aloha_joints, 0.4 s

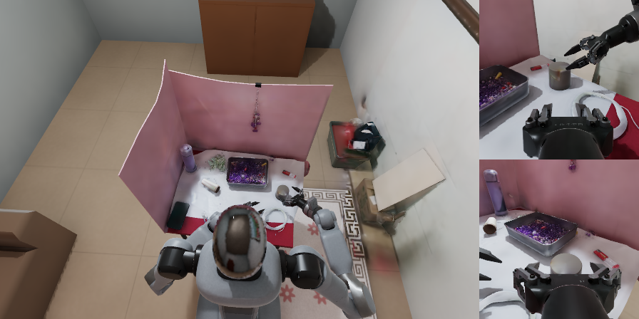R joints -84 45 32 111 29 -23 -29, 471 -230 87, 71 54 -46, 61 -79 0, 98. L joints 75 -67 3 -117 -8 35 14, 385 -99 60, 53 -72 -45, -80 -60 0, 47. Camera -182 -7 1381, 55 3 -83, 6 -100 0
[1.316, -1.165, 0.058, -2.050, -0.145, 0.611, 0.238, 0.46, -1.472, 0.783, 0.563, 1.938, 0.513, -0.405, -0.501, 0.96]

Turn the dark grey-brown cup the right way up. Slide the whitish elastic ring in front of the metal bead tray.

[1.224, -1.182, 0.131, -1.982, -0.150, 0.629, 0.273, 0.45, -1.473, 0.755, 0.545, 1.938, 0.542, -0.390, -0.475, 0.95]
